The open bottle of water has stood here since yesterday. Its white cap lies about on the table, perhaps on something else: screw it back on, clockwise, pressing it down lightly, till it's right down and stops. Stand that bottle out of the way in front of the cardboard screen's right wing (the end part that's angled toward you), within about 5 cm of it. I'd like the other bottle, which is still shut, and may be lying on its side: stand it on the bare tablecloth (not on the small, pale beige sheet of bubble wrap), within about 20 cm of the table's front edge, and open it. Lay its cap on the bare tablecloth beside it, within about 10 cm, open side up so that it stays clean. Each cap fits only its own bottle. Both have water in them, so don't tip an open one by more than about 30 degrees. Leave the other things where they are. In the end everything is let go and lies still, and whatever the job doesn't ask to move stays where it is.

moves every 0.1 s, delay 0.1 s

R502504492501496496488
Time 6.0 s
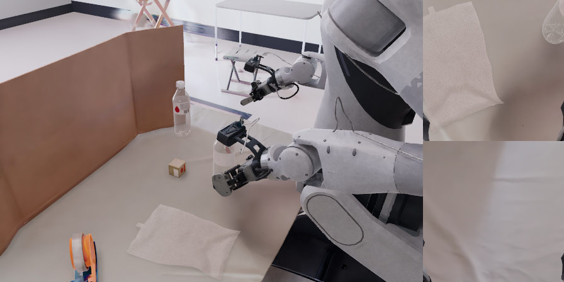C532 R527648568424558530537501593124e648609519 L508641443440559554565497576126e596571357

R505509484501491491488
R510517468502482482468
R513522456504476476474
R514524449505472473460
R514525446505470472471
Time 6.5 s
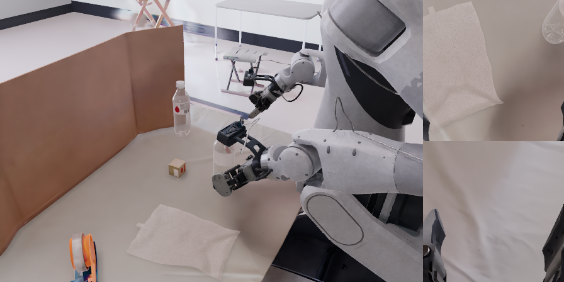C532 R534658550442581510504490599082e645609525 L508641443440559554565497576126e596571357

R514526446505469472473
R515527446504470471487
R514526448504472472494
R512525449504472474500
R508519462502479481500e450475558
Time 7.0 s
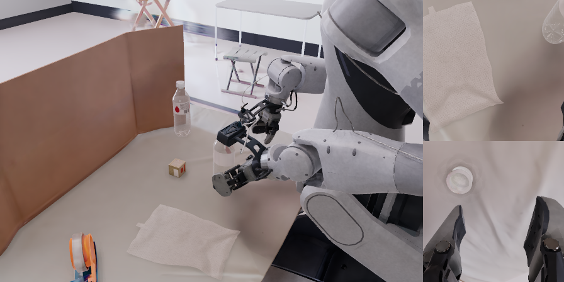C532 R542671521486599495450497587056e630608533 L508641443440559554565497576126e596571357

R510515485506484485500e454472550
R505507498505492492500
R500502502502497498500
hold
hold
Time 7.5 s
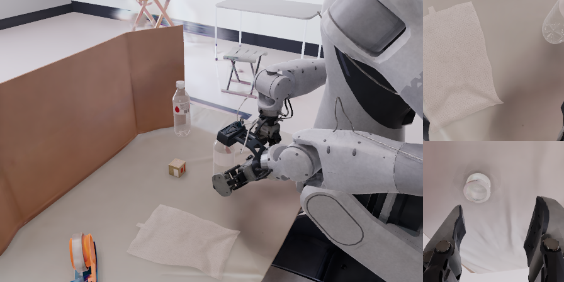C532 R545675517499600499439500579056e617602546 L508641443440559554565497576126e596571357

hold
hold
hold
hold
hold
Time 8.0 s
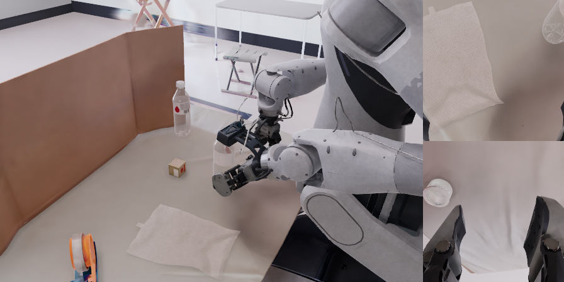C532 R545675518499600499439500579056e617602546 L508641443440559554565497576126e596571357

R507501494
R514502488
R527504476
R535505469e515497506
R532505471e509495509
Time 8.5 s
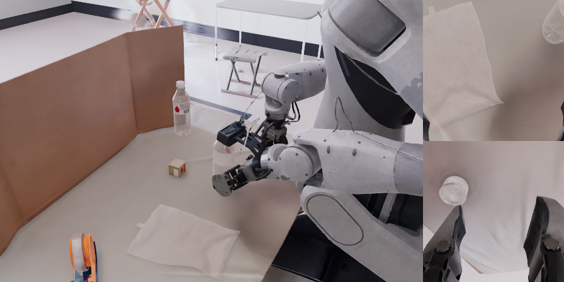C532 R554676510499600499440500580056e621602547 L508641443440559554565497576126e596571357

R522503481
R509500491
R504500495
R500499499
hold
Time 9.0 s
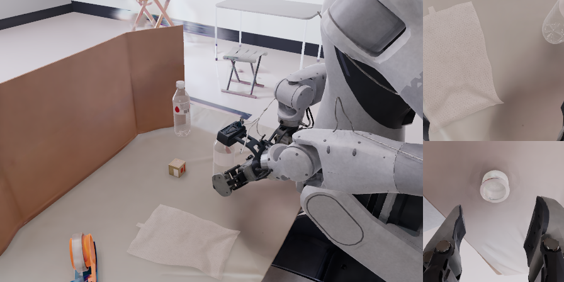C532 R559677506500600499439500579056e623601548 L508641443440559554565497576126e596571357

R501504500
R503509500
R505517502
R506522502e496497504
R504521502e493496505
R502517503
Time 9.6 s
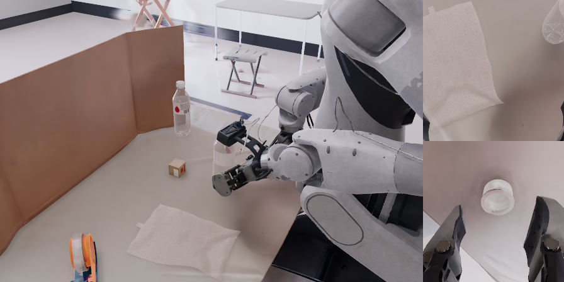C532 R561685506499600499438500579056e623601549 L508641443440559554565497576126e596571357

R500512502
R500508500
R500504499
R500502499e496498502
Re496498502
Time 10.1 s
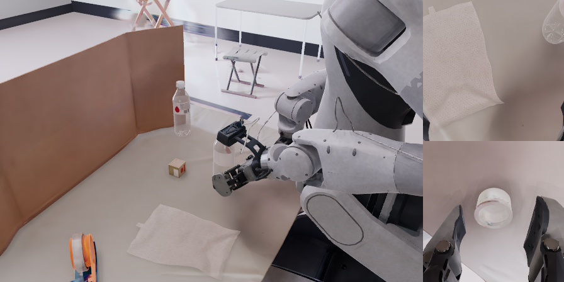C532 R561688506500600499439501579056e622601549 L508641443440559554565497576126e596571357

hold
hold
hold
R500500500501500500460
R500500500501500500460
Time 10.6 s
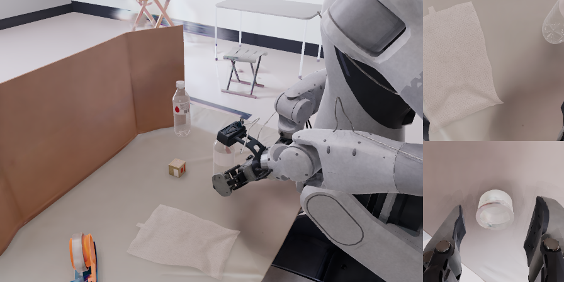C532 R561688506499600500439500579043e621600549 L508641443440559554565497576126e596571357

R500500499500500500460
R500500499500500500470
R500500500500500500470
R500500500500500500470
R500495500 L500497505502502496500
R500490500 L501495510504503492500
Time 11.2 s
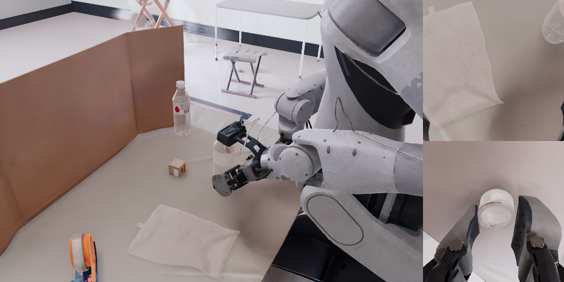C532 R561688506500600500439500579030e622599551 L509641443442560555565494576126e593572357

R495477499496499503490 L498486520508507486481
R490467500493499506490 L498482528511510480481
R479457502487497514490e516477528 L494476532512512478471
R472450501481496519490e524472531 L494476534513513476481
R469446505479495522490 L492476534513512476473
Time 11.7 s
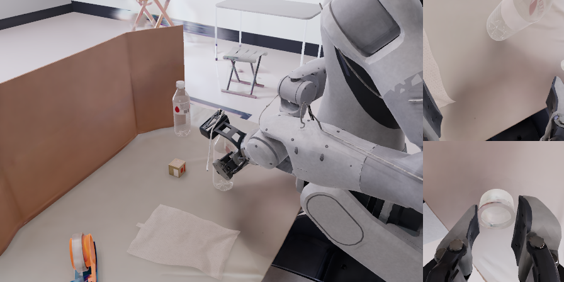C532 R554671505484597480435505576030e628593558 L511633458479563575567453558093e580580358

R467445503477495523490 L493478534513512475481
R468446505477495523490 L494478535513512475473
R467446506477495523490 L494479535513512475481
R468447506477496523490 L495479535513512474486
R468449508477496522490 L495480535513512474495
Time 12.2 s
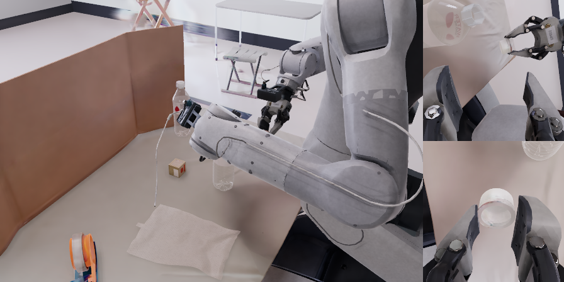C532 R537642504453564439424507565030e637583566 L511621475525541588543414528058e555591369

R469450507477495522490 L497480536513512473500
R468450507477496522490 L497481537513512473500e455506539
R469452505478496521490 L500484536511510477500e461501534
R470455505479496520490 L504490532507509482500
R477467504484498514490 L510494529505506489500
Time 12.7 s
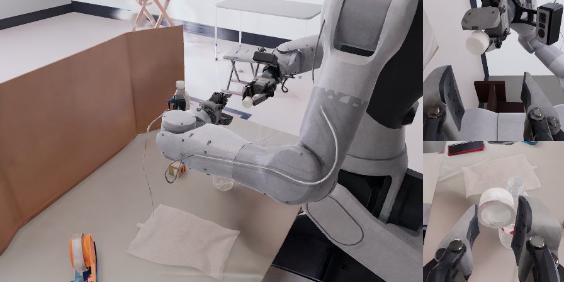C532 R522616505446511417416502555030e633585565 L511612492552504585504400502056e537596385

R484479504490499509490 L512497527502502495500
R493491502496499505490 L510499519e490496502
R497497502e494490508 L508499512e487493496
Re497489510 L505502504
R501501501 L504500502
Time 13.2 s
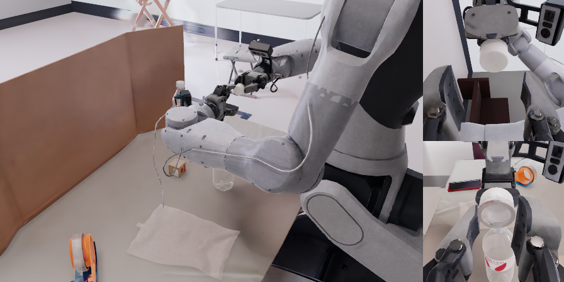C532 R518610506446499416416500554030e628588564 L515611501553500585500400501056e533596391

hold
hold
hold
hold
hold
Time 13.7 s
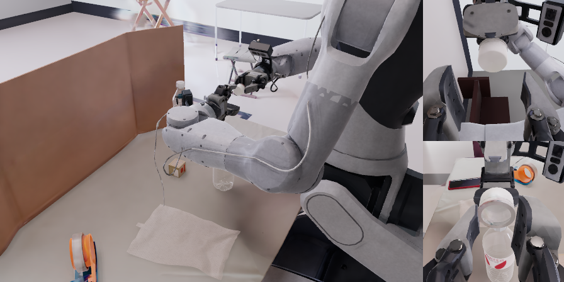C532 R518611506446500416416500554030e627587565 L515611501553500585500400501056e533596391

hold
hold
L502499504
L504498509
L507498512
Re497491507 L508499513e494498503
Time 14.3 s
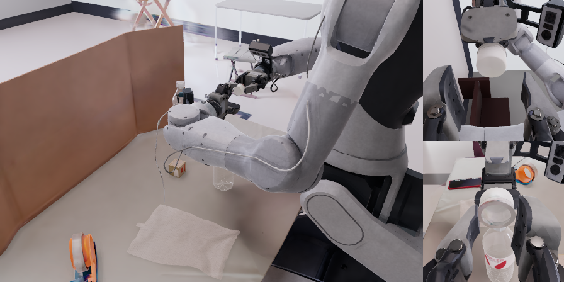C532 R518611506446500416416500554030e627586565 L516610504553500585500400500056e533596392

Re496489508 L507500510e493497501
R501502499 L507501506
L504500503500501500460
L502500502500501500460
L500501501500500500460
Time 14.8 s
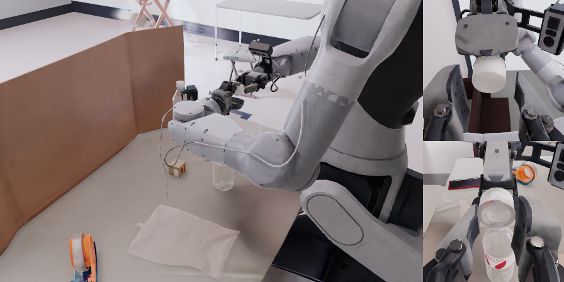C532 R518610506446499416416500554030e627584566 L519610507554500584500400500031e532595393

L500500501500500500470
L500500501500500500470
L500500501500500500470
R500501500500500499526
R500500500500500500526
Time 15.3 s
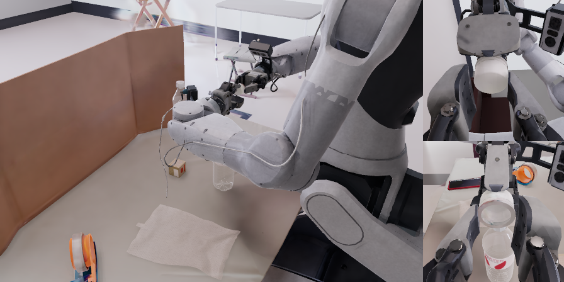C532 R518611506446500416416500554032e626584567 L518611507554500584500400500030e531595393

R501500500500500500522
R500499501499500500506
hold
hold
hold
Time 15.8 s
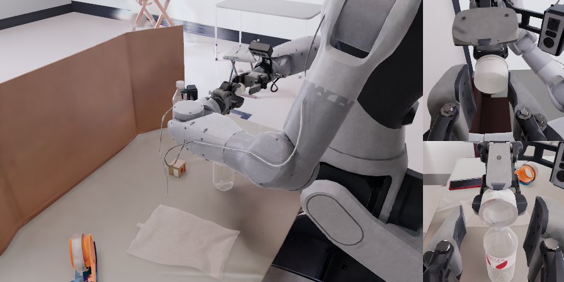C532 R518611506446499416416500554055e627583567 L519610507554500584500400500030e531595393

hold
R503500506
R507500511
R513503521501501500500 L499502497496501503490
R518505528501502500500e514483511 L498504496491501507490
R515518521502507498519e516486508 L495506492483502515490e478483483
R511531509503510497519 L495508489476504520490e471477483
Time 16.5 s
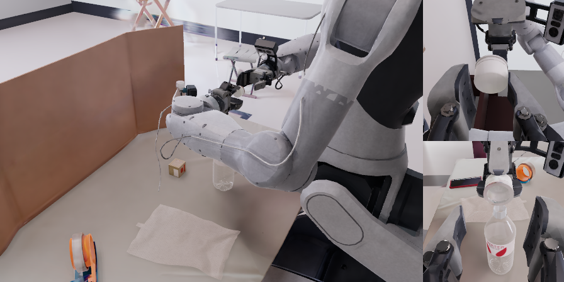C532 R523613516442500419419499558062e632582568 L517613505554518582510402516030e527592391

R507544488501514497535 L494507487473505524490
R502553478501518496526 L494506488472505525490
R503558470501518495539 L494506487472505525490
R501557470501518496526 L495506487472506525490
R501557470501518496520 L495507488471506524490
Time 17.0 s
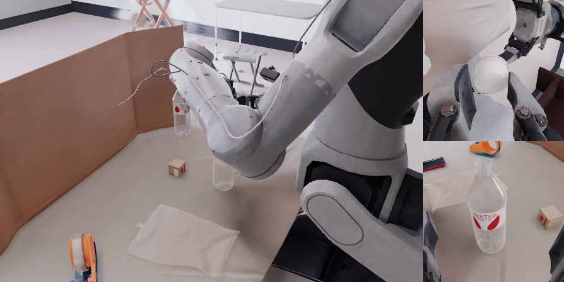C532 R523638508419506441441500581118e637588561 L513620497537577552549436560030e511578391

R501559471501519495508 L494507488471505524490
R501556472501518495500 L494507489473506524490
R501554474501517496500e498533454 L495507489473506523490e469451548
R501539481501512497500e499524462 L496505492479504517490e477455541
R502527488500509497500 L493504493486503512490
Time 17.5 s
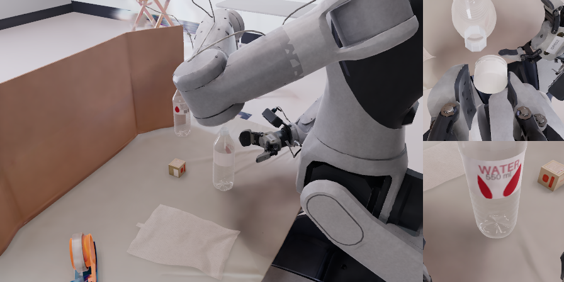C532 R523663496406512468468501595125e636602546 L510623491505600506568492573030e497563407

R500513497501505499500 L495503496493501506490
R500505498
hold
hold
hold
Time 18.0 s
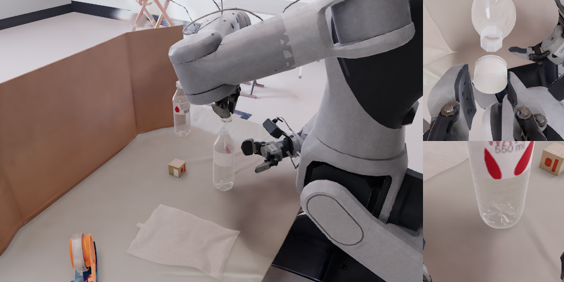C532 R523667495405514473472500596125e635606540 L509624490500600501569499572030e495557413

hold
R494499500
R488499499
R478499497
R471499496
R469499496500500500491
R471499496500500500491
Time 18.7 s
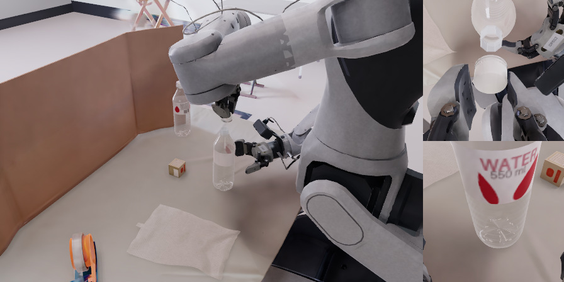C532 R512666493405513473472500596123e629607537 L509624490500600501569499573030e495557413

R475500495500500500491
R476500495500500500495
R482501496
R487500498
R495501500
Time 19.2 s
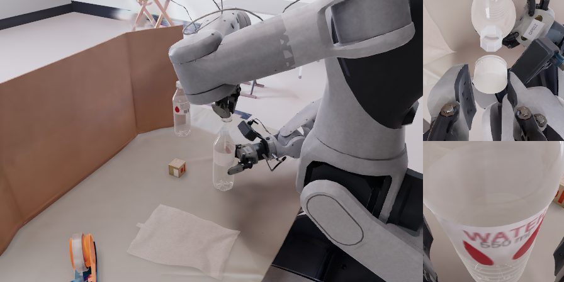C532 R502666490405513472472500596113e621609533 L509624490500600501569499573030e495557413

hold
hold
hold
hold
R500501500500500500460
R500500500500500500460
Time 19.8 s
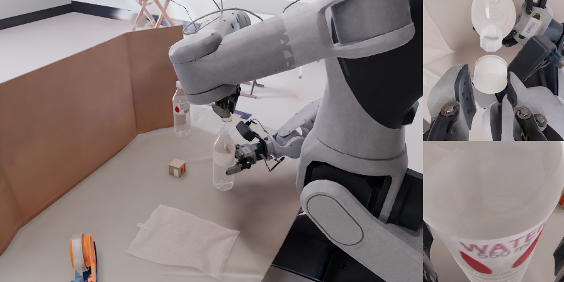C532 R502667491405514473472500596101e620609533 L509624490500600501569499573030e495557413

R500499500500500500460
R499499499500500500460
R500500500500500500460
R500500500500500500460
R500500500500500500460
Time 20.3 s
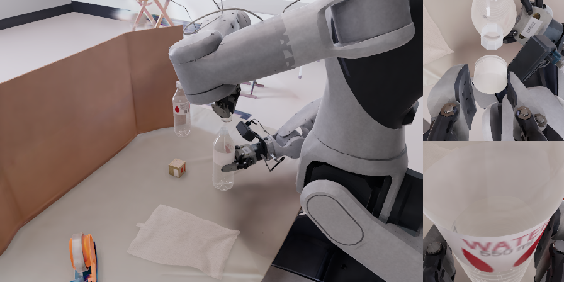C532 R502666490405514472472500596071e620609533 L509624490500600501569499573030e495557413

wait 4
L499505502
L498510503
L498517504
L497521504e500499506
L499519502e499495505
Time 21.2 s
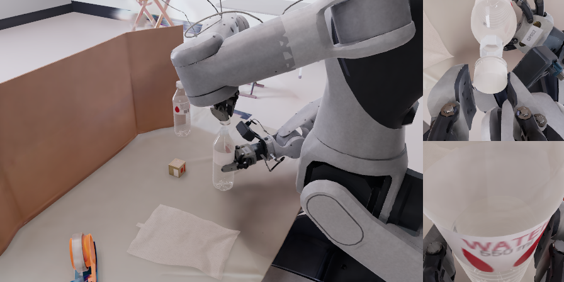C532 R502666490405514472472500596071e620609533 L509630492501600501568499573030e496559414

L497514499
L500512499
L501513500
L501510500e499497503
L501508499e498494503
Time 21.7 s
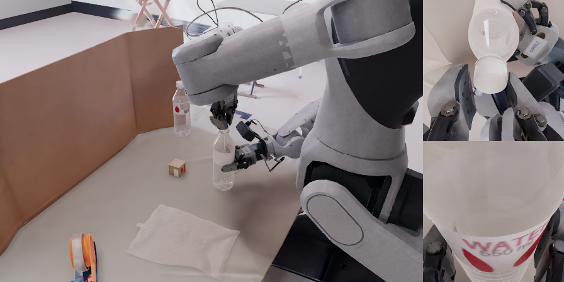C532 R502666491405514473472500596071e620609533 L508635493500600501568499573030e496559416

L500505498
L500505498
L501505498
L501505498
L501505498
L501505497
L501505497
L501505497
L501505497
L501505498
L501505498
L501505497
L501505497
L501505497499507500490
L501506497499514500490
